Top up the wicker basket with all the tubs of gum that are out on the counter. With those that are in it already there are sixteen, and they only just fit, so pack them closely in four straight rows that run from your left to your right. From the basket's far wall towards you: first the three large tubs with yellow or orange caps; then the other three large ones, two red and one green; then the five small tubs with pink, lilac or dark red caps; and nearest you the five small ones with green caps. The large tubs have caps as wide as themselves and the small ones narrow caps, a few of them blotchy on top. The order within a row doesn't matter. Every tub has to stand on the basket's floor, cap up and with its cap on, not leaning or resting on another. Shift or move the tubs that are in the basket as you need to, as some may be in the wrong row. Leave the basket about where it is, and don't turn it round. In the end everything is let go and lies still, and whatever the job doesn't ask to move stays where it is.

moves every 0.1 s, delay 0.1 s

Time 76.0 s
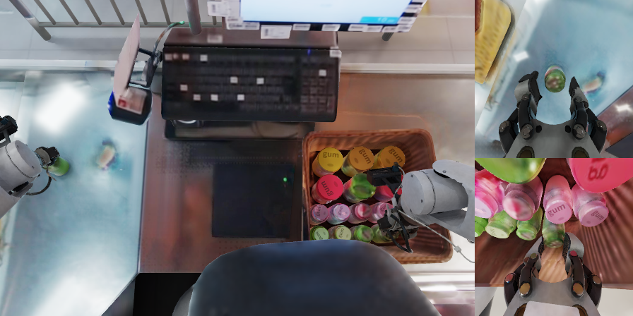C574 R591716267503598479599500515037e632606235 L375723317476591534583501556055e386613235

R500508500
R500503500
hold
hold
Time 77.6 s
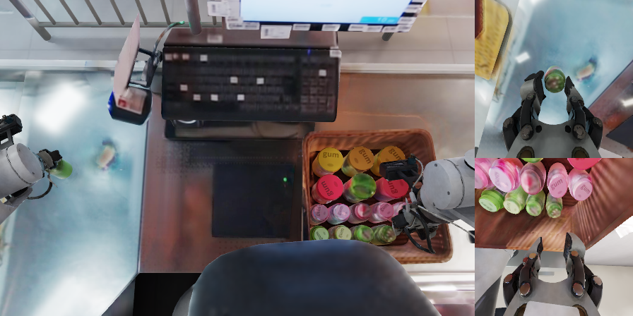C574 R591694266503598479599500515041e632598225 L385713312479591535589502546037e384609227

R500490500 L567485474500520499490e492507473
R500497500e491485499 L567487473500520499490e493509478
Re489484501 L569489474500520498490
R503499499 L568488475500521499490
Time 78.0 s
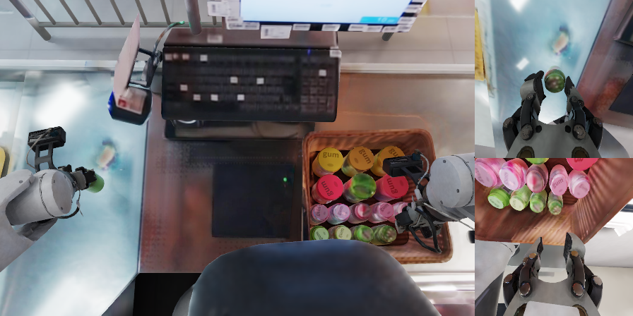C574 R590690267502598480599501515041e630595223 L411707301490592539598502520037e382609219

R502500499 L569491478499520500490
L570493482499520500490
Re493491501 L572500487499520500490
Re492489501 L572504491499518500490
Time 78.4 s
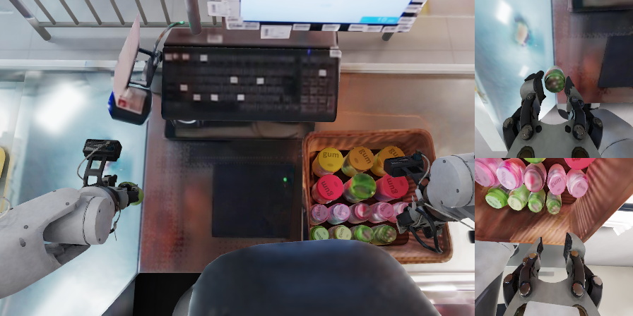C574 R590690267503598480599500515041e629592223 L439704293502592539600501493037e386604226

R502500499 L574507497498518500490
L574509500498518500490
L573510502500518500490e541509558
L573510500501519500490e543512551
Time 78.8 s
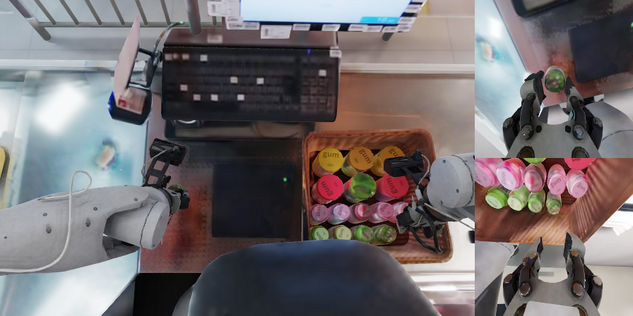C574 R591690267503598480599500515041e627590223 L468706292511593536595501469037e400601249

Re494493501 L574511497501521499490
Re494492501 L573510496501521498490
L565515495501519499490
L558520495502518499490
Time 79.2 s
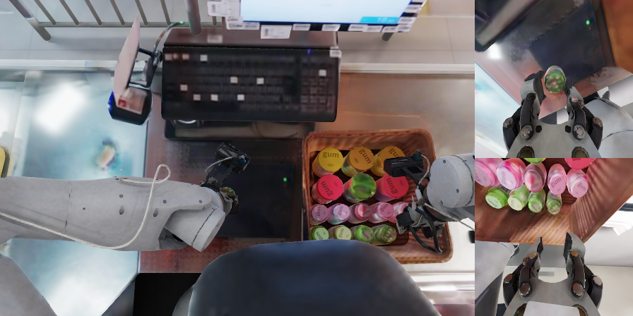C574 R591690267503598479599500515041e626588223 L497711291522592533583500444037e418605266

L538525496501512499490
L520526498501506500490
L506521500
L502514499
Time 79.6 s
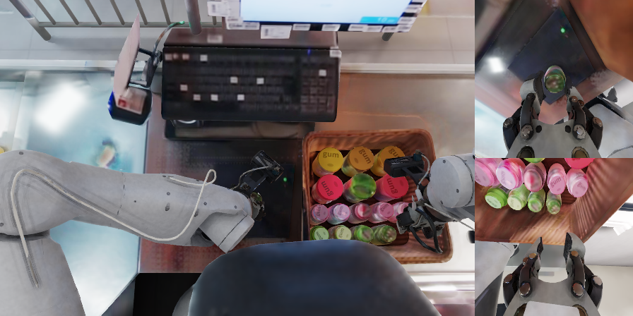C574 R591690266503598479599500515041e626588223 L511720289528591531573501432037e431611273

Re496496501 L499506501
Re496496501 L499502500
hold
hold
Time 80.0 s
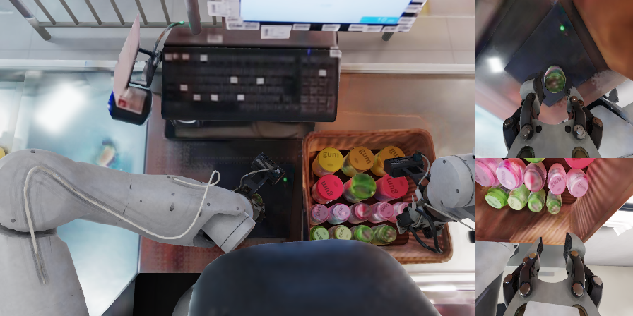C574 R591690266503598479599500515041e625587224 L512722289528591531573501432037e432613274

hold
R500500500500500500516 L500500501500500500522
R500500500500500500516 L500500501500500500522
R500500500500500500510 L500500500500500500517
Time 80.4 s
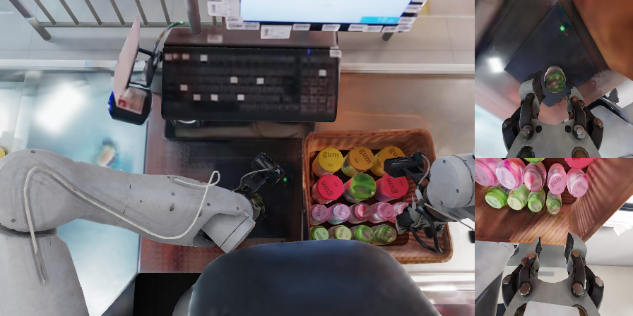C574 R591690266503598479599500515051e625587224 L512722289528591531573501432047e432613274

hold
L498492500
L497484500
R495494501500498500500 L483468503500498500500
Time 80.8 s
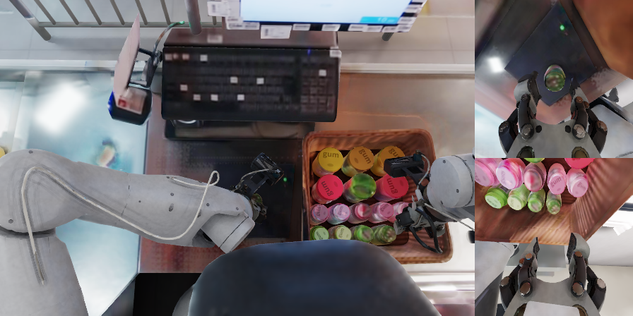C574 R591690266503598479599500515056e624587224 L511721289527591530573501432057e431611272

R491487503499496500500 L470457503500496499500
R470485508498490500500 L455454506501494499500
R453487513498485500500 L446457504501494500500
R439492515497480499500 L440461505501493500500
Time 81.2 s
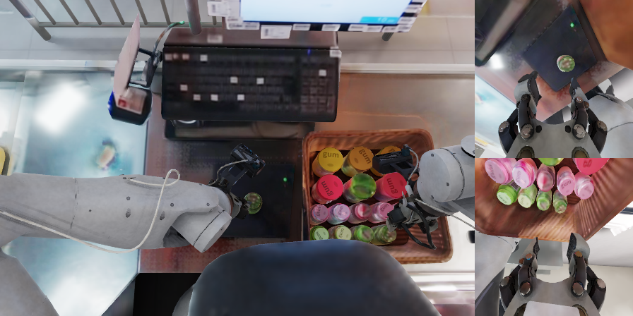C574 R582686269504597478597501524056e620585229 L498705290526591531577500436057e417601262

R433496516496478499500 L438464506502492500500
R430500516496477499500 L435469505502491500500
R431501516496477499500 L435472503501492499500e446516430
R430504516496476499500 L434475500501492499500e448535426
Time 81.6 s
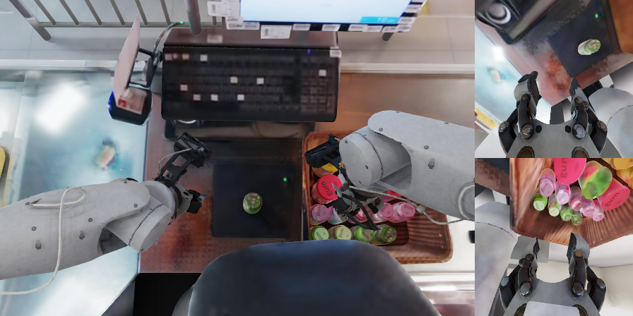C574 R556683276511596476586503551056e601582249 L472692291522591534582501443057e396597239

R429507516496476499500 L434478499501491498500
R430515515496477499500 L434482497501491498500
R431520515496476499500 L434484498502491498500
R441532512496478499500 L437487497502491497500
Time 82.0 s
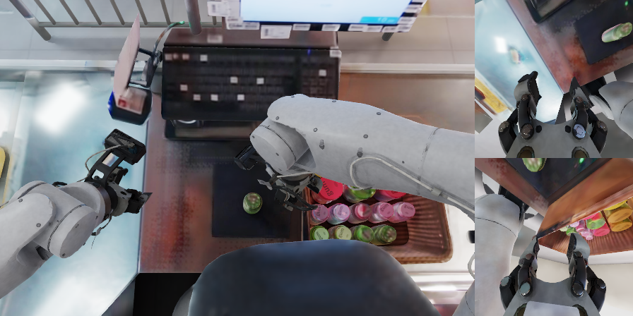C574 R529687283520595476565506576056e576587264 L443685290517592536588502452057e379618211

R449540509497480499500 L437488497502491496500e512572457
R464544505497485499500 L433491495502491497500e512529461
R473543503498488499500 L430496490500491499500
R486533502499494499500 L441499490500491499500
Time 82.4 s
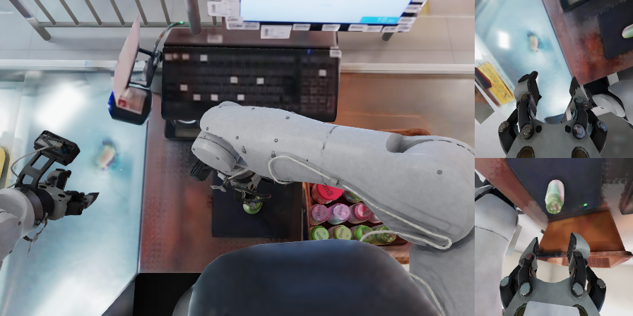C574 R511701288527594478544508590056e555601272 L417681288516591539592501461057e381646194

R493522499 L451499493501493499500e504496479
R498510501 L467500494500496500500e500485483
R500504501 L478501494499497500500
L491500498
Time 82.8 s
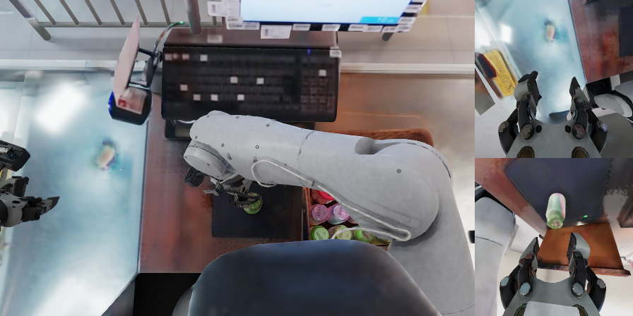C574 R509709288528594478541509591056e550607273 L399681286513590541595501468057e383647186

L497500499e499495498
Le499495499
hold
hold
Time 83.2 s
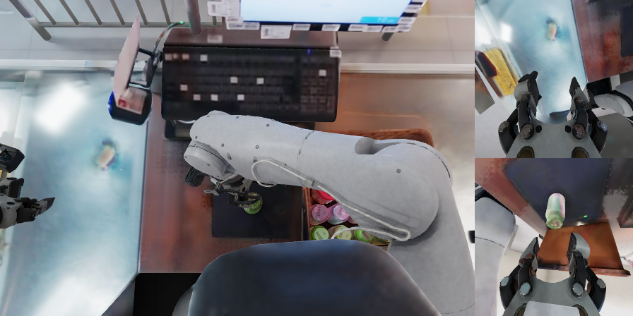C574 R509709288528594478541509591056e550607273 L398681286513590541595500469057e383646185

hold
R501507499
R501515499
R503524496
R504529495499499500500
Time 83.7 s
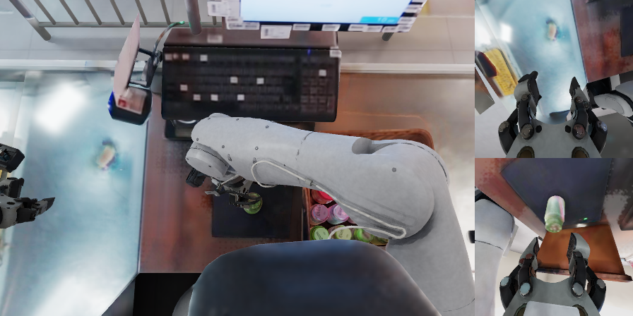C574 R509713288528594479541509591056e550609274 L398681286513590541595500469057e383646185

R504524495
R502517496e503516505
R500508498e504510504
R499502497
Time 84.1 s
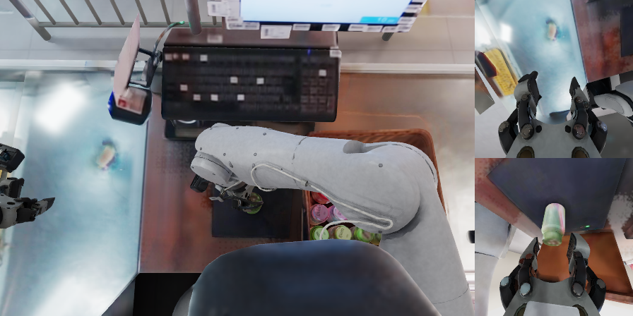C574 R510721287528594479540509591056e549615275 L398681286513590541595500469057e383646185

hold
hold
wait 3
R500500500500500500460
R500500500500500500460
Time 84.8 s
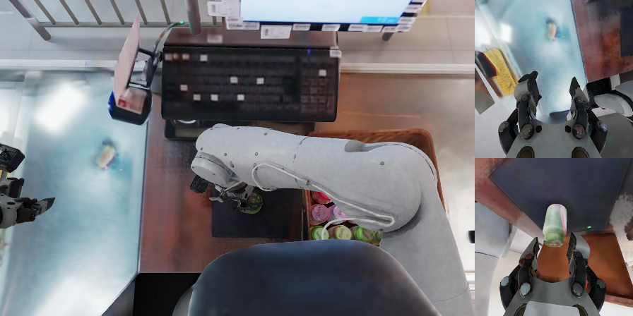C574 R510722287528593478540509591050e550615276 L398681286513590541595500469057e383646185

R500500500500500500472
R500500500500500500480
R500500500500500500480
R500500500500500500480
R500491500
R500482500
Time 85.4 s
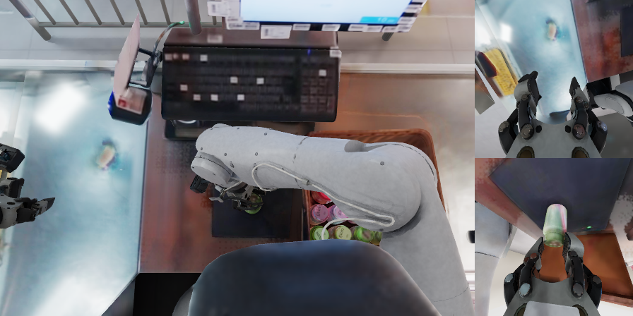C574 R510721286528593478540509591037e550614275 L398681286513590541595500469057e383646185

R499460501
R499444501
R498431502e518463490
R499426502e518463487
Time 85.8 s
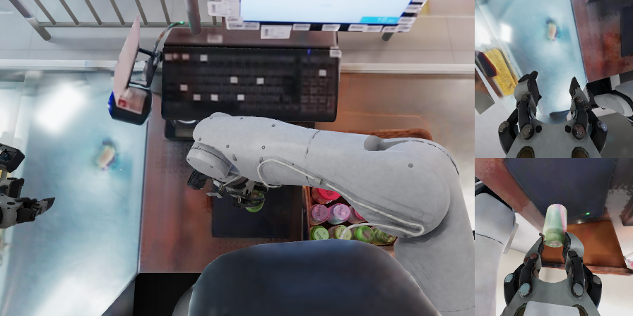C574 R511704286529593477540510591037e553605273 L398681286513590541595500469057e383646185

R501426501
R505427501
R511441500501498501490
R518453502503498499490e495454458
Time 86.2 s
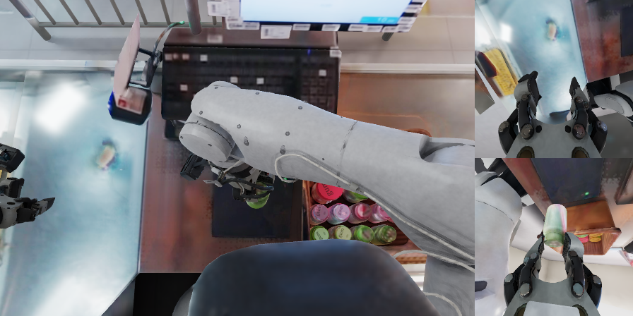C574 R512676285527593476539512591037e559590266 L398681286513590541595500469057e383646185

R528475498502497498490
R534491498503497499490
R550505492501495500490
R563510488500492500490e542481480
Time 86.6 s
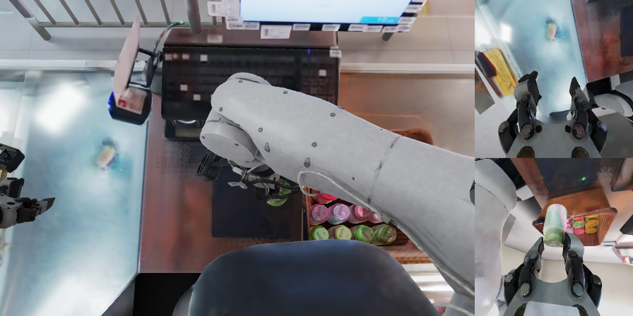C574 R523668284529594480533509594037e563577254 L398681286513590541595500469057e383646185

R571513485499492500490e546483478
R572513485500492499490
R572515484500492500490
R571516482499492501490
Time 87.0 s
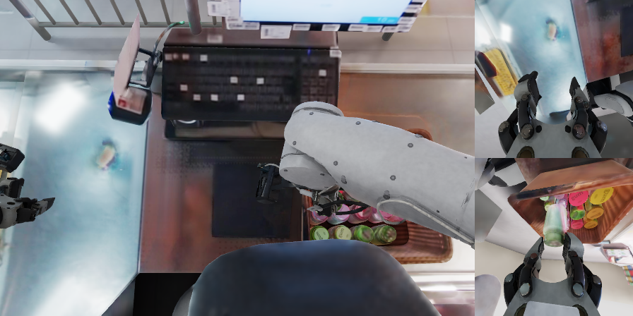C574 R550673278533593485520508598037e581572246 L398681286513590541595500469057e383646185

R571517482499493501490
R569518482499493501490
R567520482499493501490
R566522482499493502490
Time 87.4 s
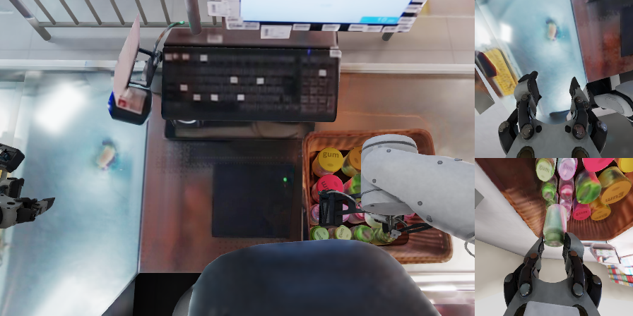C574 R580680272535593490507508599037e603575236 L398681286513590541595500469057e383646185

R554524483499495502490
R542525485499496502490
R525521490499498502490
R511517493
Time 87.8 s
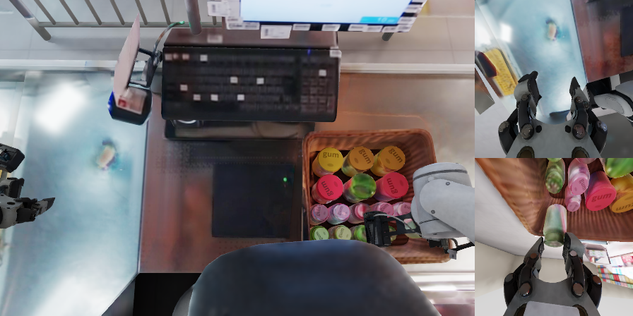C574 R601689267536593493498508600037e621584226 L398681286513590541595500469057e383646185

R503509497
R500504497
R500501498
hold
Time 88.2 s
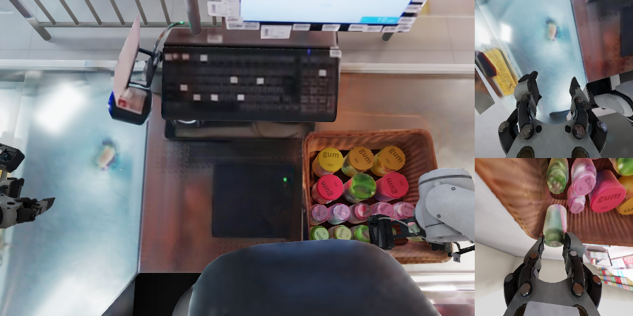C574 R603692266535594492498509600037e624587225 L398681286513590541595500469057e383646185

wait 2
R502508499
R504516499
R503527497
R501533498
R500537497
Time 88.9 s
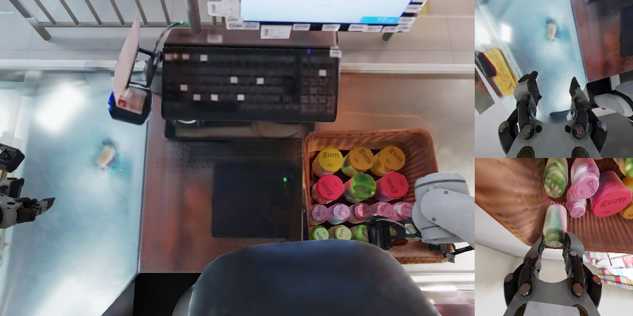C574 R604699266535593494498508600037e626591229 L398681286513590541595500469057e383646185

R499537497
R500536496
R500535497
R500526497
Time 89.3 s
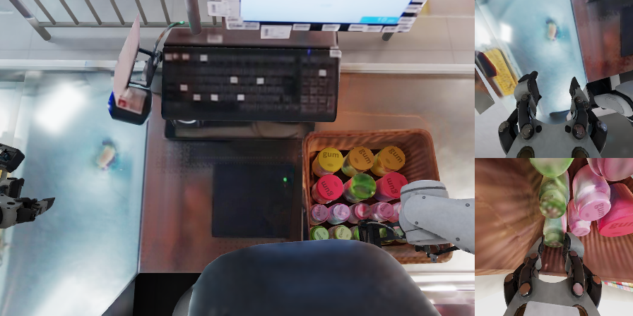C574 R604714266535594493498508600037e627599238 L398681286513590541595500469057e383646185

R499517497
R499508499
R500503500
hold
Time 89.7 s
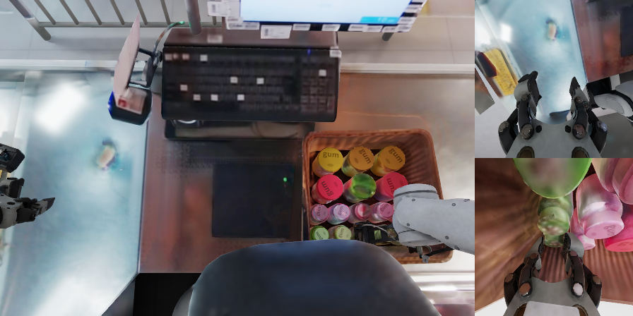C574 R604719265534594492498509600037e627603242 L398681286513590541595500469057e383646185

hold
R500500501500499500514
R500500501500499500509
R500500501500500500506
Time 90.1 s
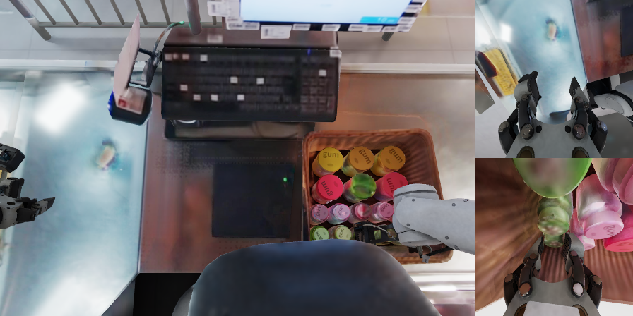C574 R604719266535594492498509600042e627603242 L398681286513590541595500469057e383646185

hold
R499492500
R499485500
R500465501
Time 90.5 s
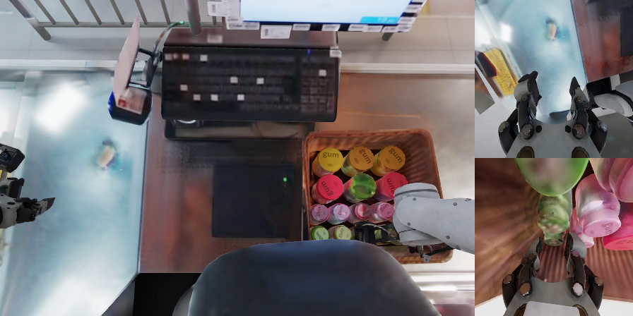C574 R604718266534594492498509600045e627601240 L398681286513590541595500469057e383646185

R501449500
R501438507503503502500
R502434510505507504500
R504443520510516509500
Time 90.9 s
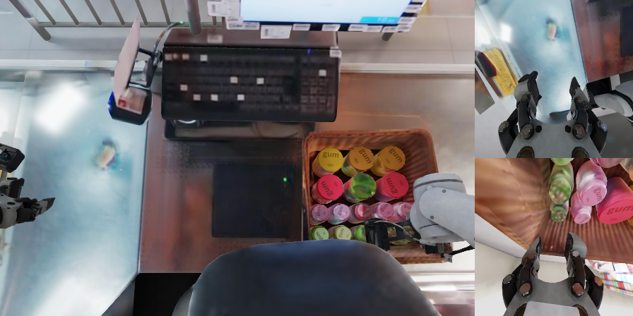C574 R603698265531594490500511599045e627592227 L398681286513590541595500469057e383646185

R505454526513523514500
R504469528514527517500
R504479528514528518500
R504486526514528519500
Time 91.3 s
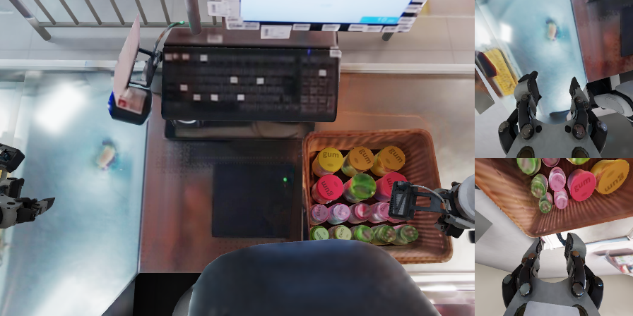C574 R604682274510600499531497595045e627588209 L398681286513590541595500469057e383646185

R504488526513529519500
R504489525512528519500
R504489525513527518500
R504491521511523516500
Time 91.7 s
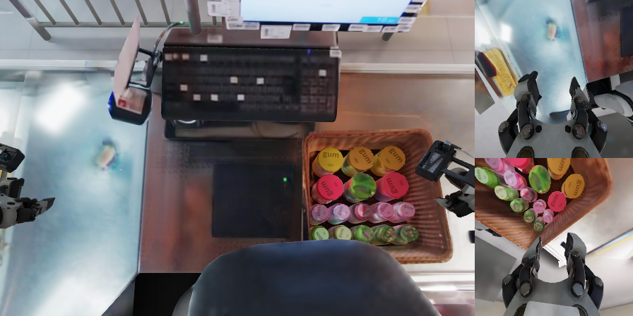C574 R605678285487597520567494574045e629592200 L398681286513590541595500469057e383646185

R503493517508519513500
R503495511505513509500
R501497506503508505500
R501499503502504502500
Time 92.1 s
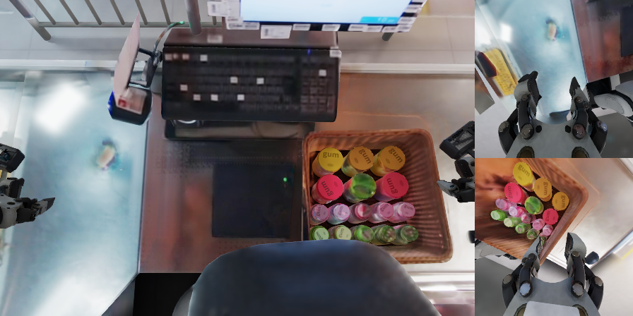C574 R606675291478591534583499555045e630594195 L398681286513590541595500469057e383646185

hold
hold
hold
hold
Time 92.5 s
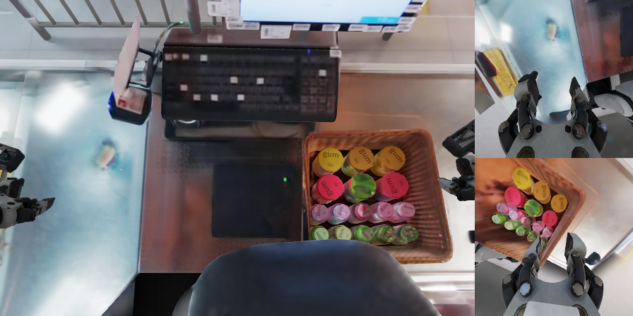C574 R606675292478591536584499554045e630594195 L398681286513590541595500469057e383646185

hold
hold
hold
hold
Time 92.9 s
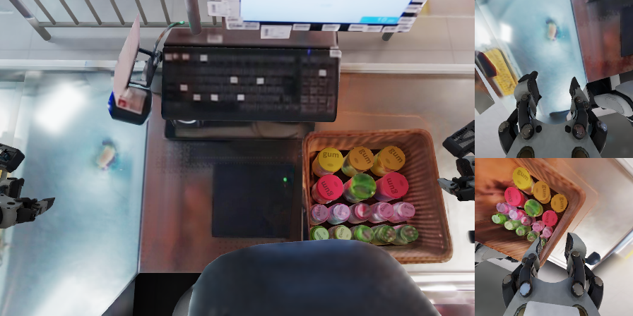C574 R606675292478591536584499553045e630594195 L398681286513590541595500469057e383646185

hold
hold
hold
hold
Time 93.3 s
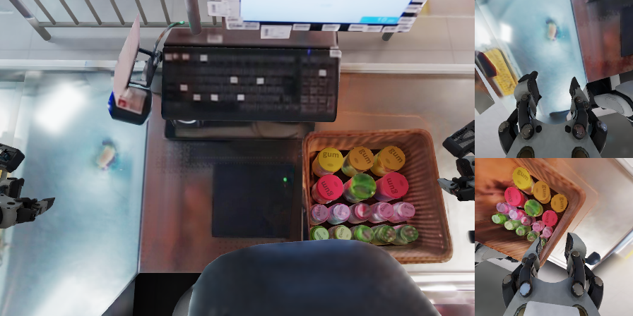C574 R606675291478591536584499553045e630594195 L398681286513590541595500469057e383646185

hold
hold
hold
hold
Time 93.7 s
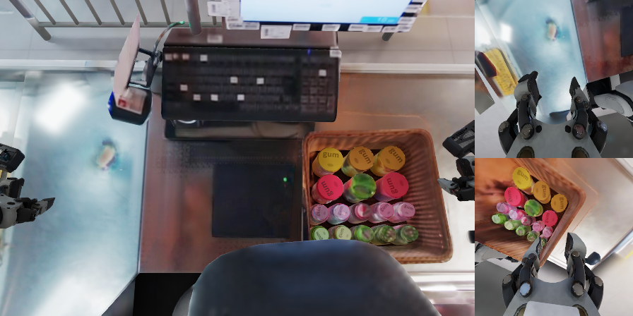C574 R606675291478591536584499553045e630594195 L398681286513590541595500469057e383646185

done
